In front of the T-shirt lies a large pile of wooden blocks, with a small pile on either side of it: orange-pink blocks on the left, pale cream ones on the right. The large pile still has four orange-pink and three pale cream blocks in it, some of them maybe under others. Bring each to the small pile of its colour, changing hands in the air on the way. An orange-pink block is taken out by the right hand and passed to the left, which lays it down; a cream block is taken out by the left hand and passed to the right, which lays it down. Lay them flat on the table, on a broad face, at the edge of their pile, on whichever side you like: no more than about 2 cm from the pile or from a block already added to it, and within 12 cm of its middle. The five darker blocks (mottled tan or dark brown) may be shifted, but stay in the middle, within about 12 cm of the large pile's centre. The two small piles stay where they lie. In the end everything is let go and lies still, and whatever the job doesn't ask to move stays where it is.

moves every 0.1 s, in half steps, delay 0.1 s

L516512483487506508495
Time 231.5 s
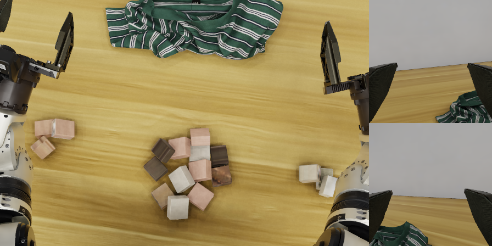C571 R555630332479463590597504524081e544630256 L453637341533467589594505467080e447639259

L531524465477512518495
L547522454472518525492
L556512456472522525495
L549516455470520525492
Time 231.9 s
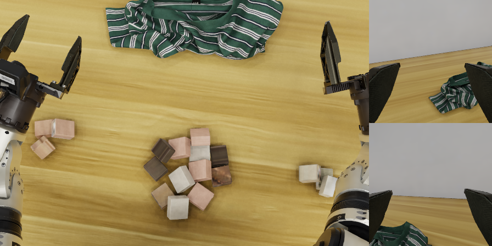C571 R555630332479463590597504524081e544630256 L458643335541484590591509460073e444642249

L547522454468518526494
L547524452468518526491
L545528450468518526493
L542528449468518526490
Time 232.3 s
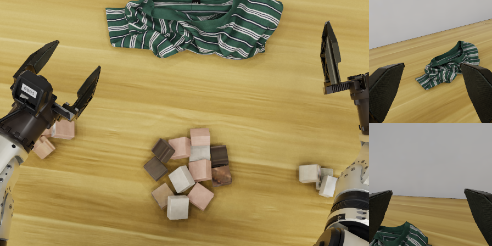C571 R555630332479463590597504524081e544630256 L466648326552509585584513447062e439643241

L540532449466516526493
L540532447466516526492
L540534445464516526494
L537536443464516526494
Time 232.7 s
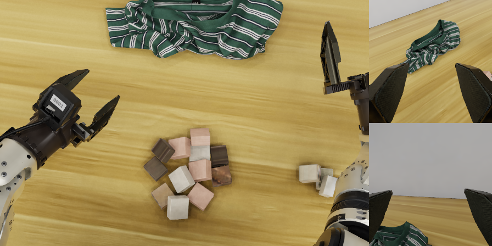C571 R555630332479463590597504524081e544630256 L474653317558533574575514435051e436641239

L536538446464516526500
L536536446466516526500
L536536446466516528500
L535538444464516528500
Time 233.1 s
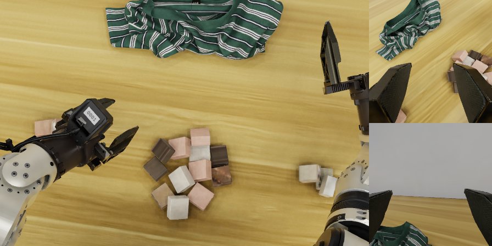C571 R555630332479463590597504524081e544630256 L481658308559556559565510425047e434640243

L533540442464516528500
L527540445466514526500
L526534451469512521500
L522528458475510518500
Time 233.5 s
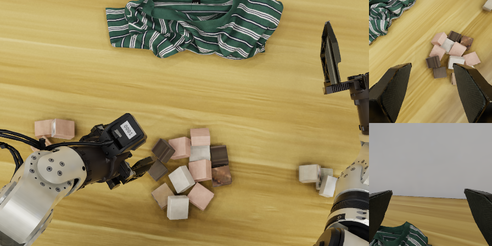C571 R555630332479463590597504524081e544630256 L488664298553576539555504417047e438639252

L510518474484504511500
L505516479485502510500
L507514483487502508500
L510512484487504508500
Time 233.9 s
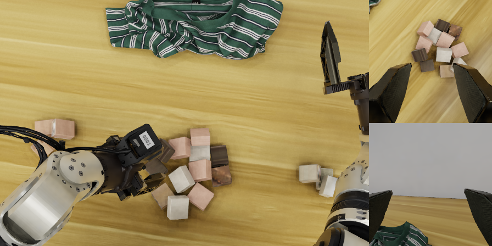C571 R555630332479463590597504524081e544630256 L490666294549581531552501414047e440639255

L508512487489504508500
L508510487491502508500
L508508487489502506500
L509508482487502506500
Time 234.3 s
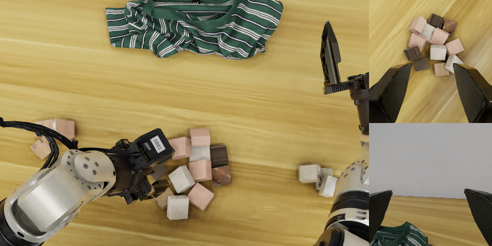C571 R555630332479463590597504524081e544630256 L492668292546585525549499413047e442638258

L508504485488502504500
L504502489492500501500
hold
hold
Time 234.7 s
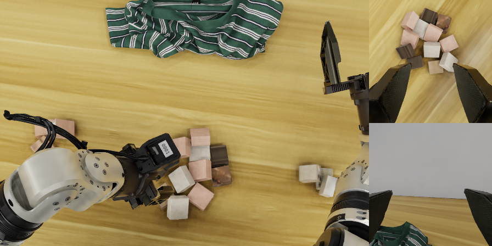C571 R555630332479463590597504524081e544630256 L493669290544587521547497412047e441635262

L499500504
L497500505
L499498504
L501498504
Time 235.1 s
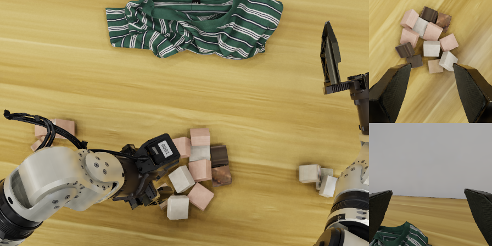C571 R555630332479463590597504524081e544630256 L493670290544588520548496412047e441635262

hold
hold
hold
hold
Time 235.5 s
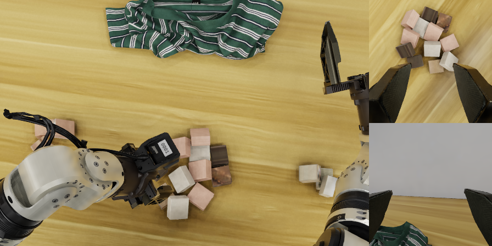C571 R555630332479463590597504524081e544630256 L493669290544588520548496412047e441635262

L507520507495506495500
L514542514491512493500
L519560515489514494500
L528566510491514493500
L524562508493510497500
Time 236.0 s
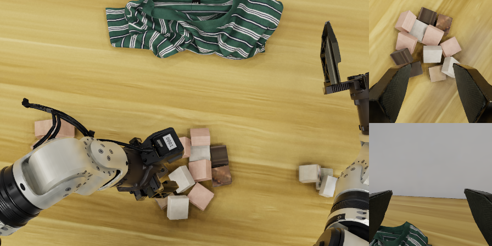C571 R555630332479463590597504524081e544630256 L496676292549586513543490410047e439632265

L524558508496506501500
L523548506
L517542505
L509530505
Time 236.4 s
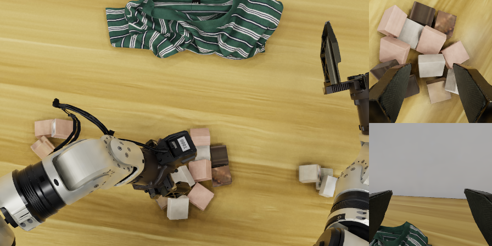C571 R555630332479463590597504524081e544630256 L500686294550586509540486409047e443633266

L507522505
L505514503
L504508501
L502504500502502500460
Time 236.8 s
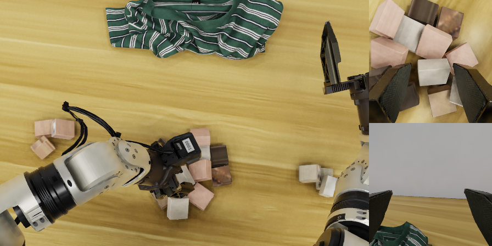C571 R555630332479463590597504524081e544630256 L501689294549586509540487410047e445633266

L502502500502502500460
L502502500502502500466
L500502498500502502466
L500502498500502502466
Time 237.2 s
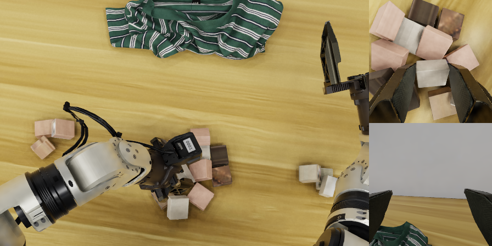C571 R555630332479463590597504524081e544630255 L502689295550586510540487409035e446633266

R488508486488490504500 L500484498500502500490
R473514472477480510500 L500466498502502498490
R460506464471470511495 L502448498505504491490
R452490469474466512495 L506438501510504484490
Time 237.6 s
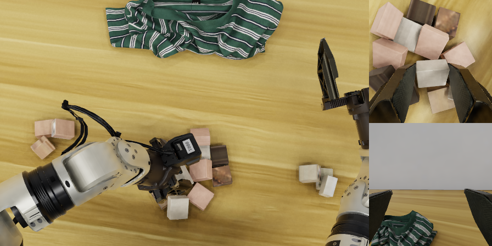C571 R553635328474472592595510530080e543636247 L501686294550586509538488408035e444633266

R454502465470468515494 L506440499511506480490
R457508462470470515500 L503448495513508478490
R459510460468470513495 L503452495514508475490
R459512460468468515500 L509452494516510471490
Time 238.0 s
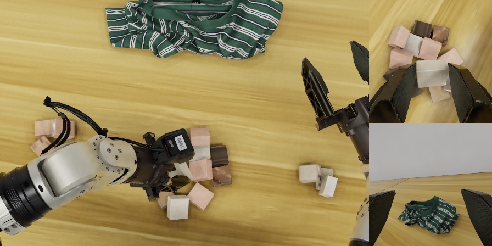C571 R545636322458486590587524544073e544640239 L501678294558580513534490407035e439632265

R461512458468468515495 L509456494517510469490
R458514456468468515500 L507462495519510470490
R460516454468470515500 L507462495521510470490
R460516454466470516500 L505464495521510470490
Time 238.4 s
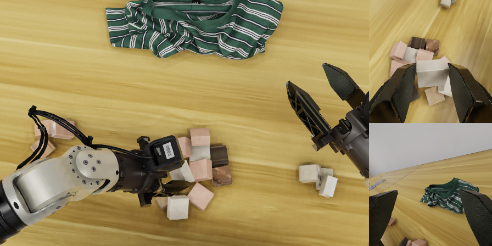C571 R537640314441502581574541553068e548639235 L502671291573567516527494404035e432631259

R462516454466470518494 L505462493519510470490
R462516454466470516494 L503464493519510470490
R462516454466470516494 L501462494519510470490
R462516454466470516500 L501466494519510470490
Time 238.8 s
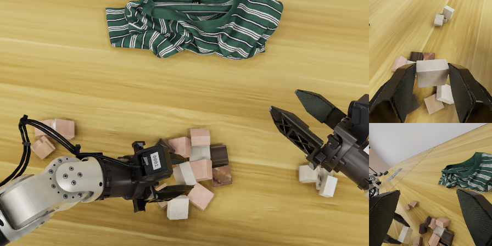C571 R530643307427512567560558555062e551638234 L503666289584551517520500402035e428631254

R462514454466470518500 L497468496520510472490
R464514455466470518500 L499468494520510472490
R466516455466472516494 L497468492520510472490
R466514455466472516494 L497468492520510472490
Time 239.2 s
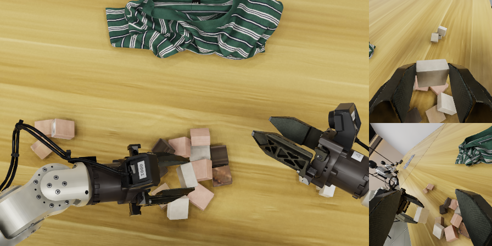C571 R524646300416517552547571552059e553636235 L503662288591537516515506401035e427632251

R464516453466472518494 L497468492519510470490
R466514455466472518500 L496470490518508471490
R479508471478482512500 L497480492511504482490
R482506475479484509500 L497482494512504484490
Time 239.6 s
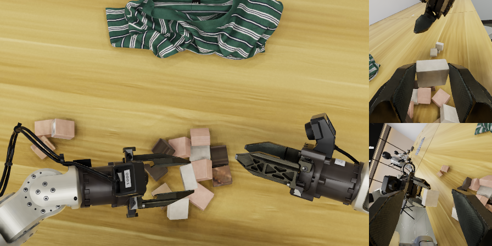C571 R518649293407518533532584544052e555634237 L503657287597520513511515402035e427634249

R482506475479484509500 L497482494510506484490
R483506472480484511500 L495484495509504482490
R491504481485492509500 L495488495506502489490
R493502485489494506494 L495490497504502489490
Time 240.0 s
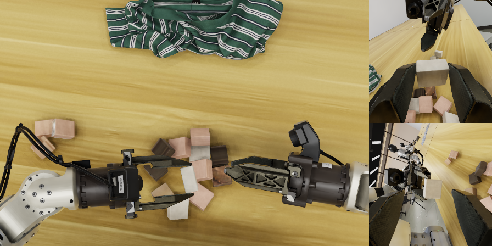C571 R514651288404518521525590537052e555633239 L503655285599511511508520402035e429635248

R494498489489494506494 L495492497505502491490
R492500487489492508500 L495492497505502491490
R492500489489492508500 L496488499504502489490
R494502489491494506500 L495490497504502489490
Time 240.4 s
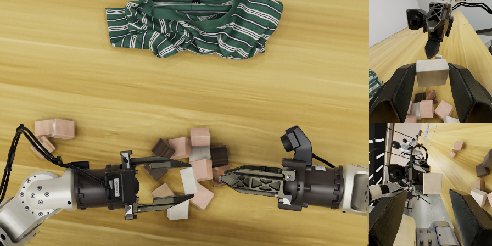C571 R512652286402516515520593532047e555633240 L503653284599506508507523403035e430636248

R494502489491494506500 L496490499504500489490
R497500492493496505500 L496490501503500491490
R500498498494498503500 L496494501
L496496501
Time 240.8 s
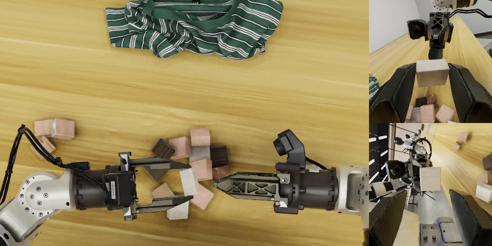C571 R510653284402515510517594528047e554633241 L503652284600502507506525403035e431637248

R504496501 L498496502
R504496501 L498496502
R505496503
R505496503
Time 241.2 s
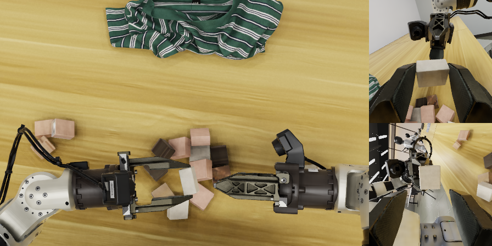C571 R510652284402515509517595528047e554632242 L502652284600501507507525403035e431637247

R504498501
hold
hold
hold
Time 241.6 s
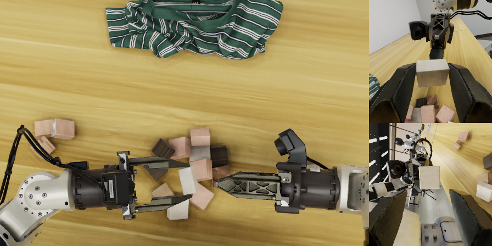C571 R511652284402515510517595527047e554632242 L502652284600500508507524403035e431637247

hold
R482502501502498498500
R464508502503496495500
R454510503503496493500
R456510503503498493500
R464508502
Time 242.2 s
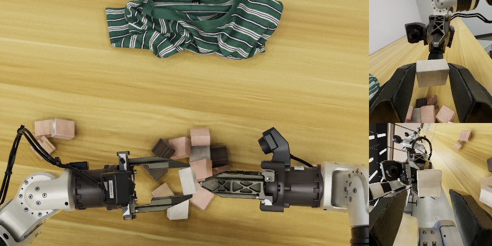C571 R505653284402516509518594529047e552634242 L502652284600500508507524403035e431637247

R470506501
R480504501
R486504500
R492502499500500500460
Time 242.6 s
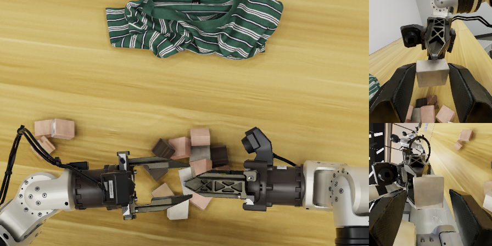C571 R501654285402518509520593530047e549636243 L502652284600500508507524403035e431637247

R494502499500498500460e504496501
R496502499500498500468e506496501
R496502499500498502472
R496500499500500500472
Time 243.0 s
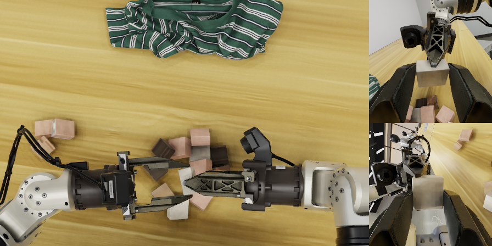C571 R501654285402518509520593530029e549636243 L502652284600500508507524403035e431637247

R496500499500500500472
L500500500500500500516
L500500500500500502516
L500500500500500500514
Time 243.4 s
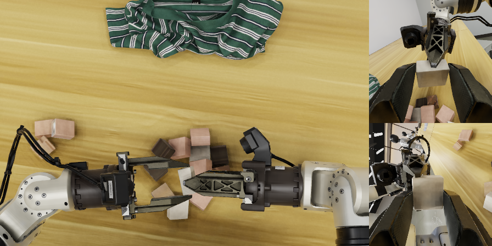C571 R500654285402518509520593530029e549636242 L502652284600500508507524403042e431637247

hold
hold
hold
hold
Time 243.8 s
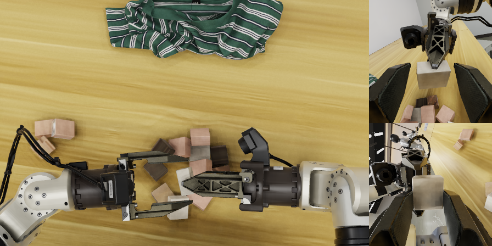C571 R500654284402518509520593530029e550635243 L502652284600500508507524403049e430636247

R522502500503496491490 L488504498501498506500
R544502499507494483490 L475506496502496512500
R562510498512492472490 L471512495506494521500
R566516497513490467490 L477516496506494525500
R571522501516488463490 L487522494506494527500
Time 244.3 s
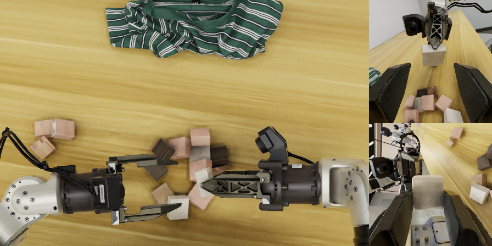C571 R508655284404528506529589534029e554632243 L498653283599509510507526404049e427634245

R575528502518486461490 L489528496507492529500
R579532501517488457490 L491532495507492533500
R580532503517488457490 L491536493508492535500
R580532503517486457490 L493536493508492535500
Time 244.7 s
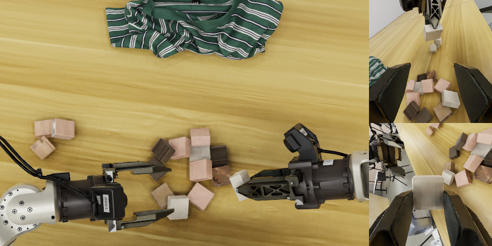C571 R522660284415552503547575547029e561625243 L496659282595528515506532405049e423631244

R582530505519486456490 L493538493506490538500
R586532506519488454490 L494540491506490538500
R586530506519488454490 L492542489506490538500
R586528506519488454490 L490542489506492538500
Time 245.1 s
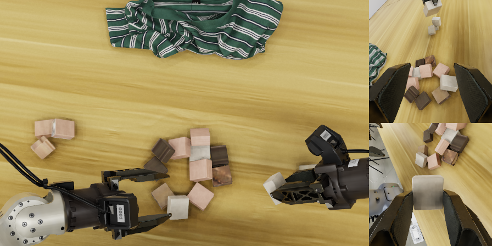C571 R533665284427569502557559557029e564621242 L495664281587544521505536407049e421629243

R590528508521488454490 L488542490506492538500
R590528508521488452490 L490542489506492538500
R592528507521488452490 L492540489508492537500
R586526506517488457490 L492536491508492535500
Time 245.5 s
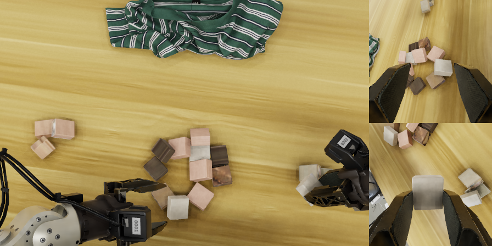C571 R547670284447584506564536568029e566619240 L494671280575561527501539408049e422630242

R576522508516490461490 L491530493507492531500
R568518505513494467490 L491524495506494525500
R549510504508498476490 L493514495505498515500
R543506503509498480490 L495512495504498513500
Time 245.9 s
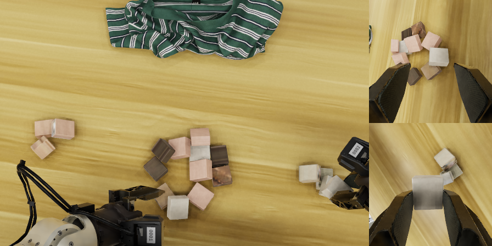C571 R557675285463592510565518574029e567618238 L493676279562571532498542409049e425633243

R541504503507498481490 L499510494504498512500
R541504503507498483490 L497510496504498512500
R537502504507498483490 L497510496502500510500
R537502504506500485490 L499508496502500510500
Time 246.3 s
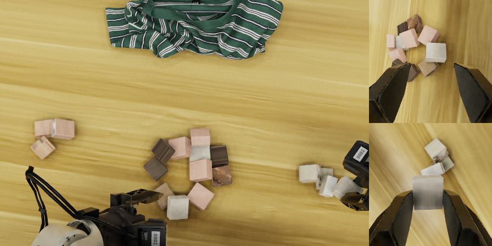C571 R561676285470595513564509577029e568618237 L492678278557575534496543410049e426634243

R537502502506500485490 L501506496503500508500
R535502502506500485490 L499506496503498508500
R533502503506500485490 L499506496503500508500
R529498503504500487490
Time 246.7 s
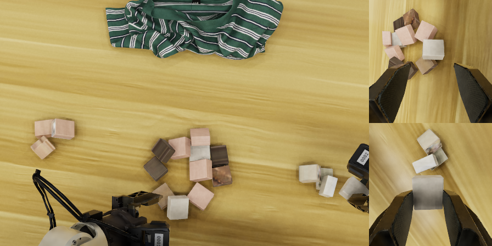C571 R564677285475596515563504578029e568618236 L492680278553577535495544410049e427635244

R523498502503502491490
R520496501501502494490
R520496501501504494490
R518496501501504494490
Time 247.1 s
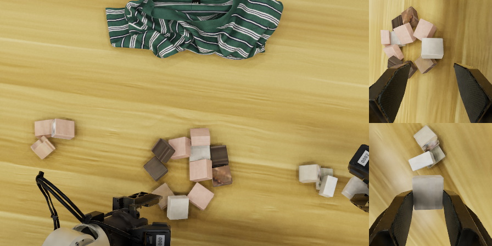C571 R564678285476596516562503578029e568618236 L491680278552578535495544410049e428635244

R518496501501504494490
R514496502
R511496502
R506498501
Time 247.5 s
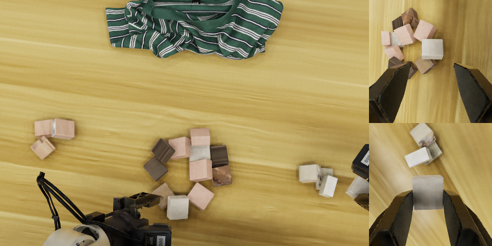C571 R566677285479596516563501577029e568617236 L492680277552578535494544411049e428635244

R504498499
hold
hold
hold
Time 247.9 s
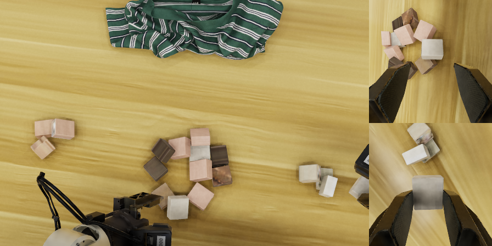C571 R567677285479596516564501577029e568618236 L492680277552578535494544411049e428635244

hold
R496522501500500498490 L505512505
R494546501501500496490 L512522512502502498500
R496558499 L515534516
R493558497501500496490 L517538516
R498546498 L516536514
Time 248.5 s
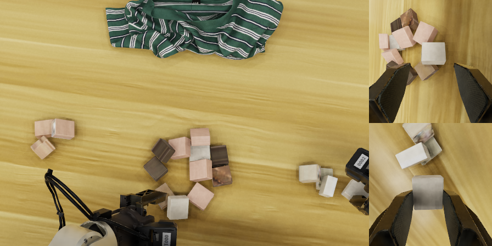C571 R566685286482597518565498576029e566621237 L495684280553577536494546411049e430637245

R498540498 L516534512
R500530498 L510528509
R496524499 L509520507
R496516501 L505514503
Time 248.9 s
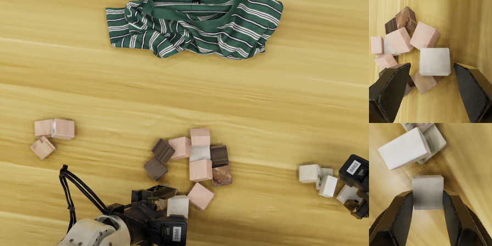C571 R566690285483597518565498576029e564624237 L497688282553577536494546411049e434639246

R494510501 L505510503
R494506501500496498514 L500506502500500500460
R494504501500496498512 L500504500500500500460
R494502501500496500510 L500502500500500500464
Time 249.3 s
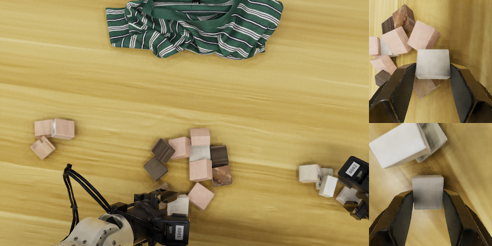C571 R567691285483597518565497576035e564624238 L498689282553577536493546411035e435639247

R494502501 L498502500500498500467
R494502501 L498502500500498500467
R496502501 L498502500500500500467
R496482501 L500476498496498499490
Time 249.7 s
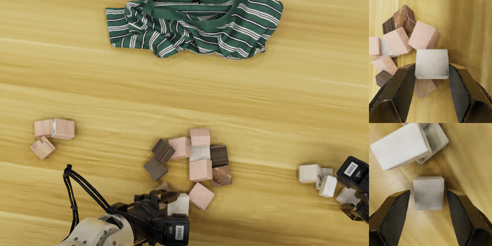C571 R566691285483597518564497576040e564624238 L498689282553577536494546412033e435639247

R496460501503500504500 L500450498491498495490
R494444501510502509500 L500432502484496490490
R488440502514504514500 L501430508478492487490
R476442504521502519500 L503440508469490483490
